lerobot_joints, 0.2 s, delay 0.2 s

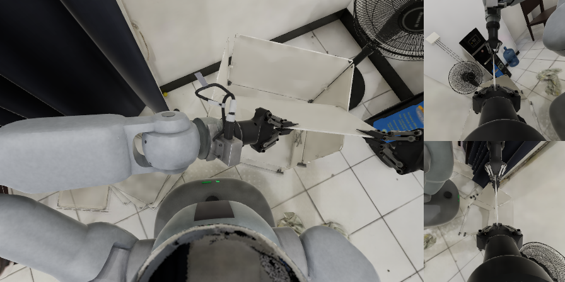R joints 3 -59 -2 123 66 7 -70, 258 -333 781, 60 34 -73, 79 -10 60, 5. L joints 98 54 -102 -130 -90 14 4, 282 -191 773, 21 -88 -42, -79 10 -60, 5. Camera 136 5 1243, 24 -1 -97, -4 -100 0
{"right_j1.pos": 2.7, "right_j2.pos": -58.8, "right_j3.pos": -2.0, "right_j4.pos": 123.2, "right_j5.pos": 65.7, "right_j6.pos": 6.7, "right_j7.pos": -70.4, "right_grip.pos": 5, "left_j1.pos": 98.5, "left_j2.pos": 53.9, "left_j3.pos": -101.9, "left_j4.pos": -129.6, "left_j5.pos": -90.4, "left_j6.pos": 14.5, "left_j7.pos": 4.4, "left_grip.pos": 5}

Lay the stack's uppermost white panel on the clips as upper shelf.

{"right_j1.pos": 15.1, "right_j2.pos": -62.4, "right_j3.pos": -17.4, "right_j4.pos": 135.2, "right_j5.pos": 54.6, "right_j6.pos": 10.1, "right_j7.pos": -54.1, "right_grip.pos": 0, "left_j1.pos": 102.5, "left_j2.pos": 56.6, "left_j3.pos": -95.7, "left_j4.pos": -129.7, "left_j5.pos": -71.6, "left_j6.pos": 8.5, "left_j7.pos": -0.7, "left_grip.pos": 0}
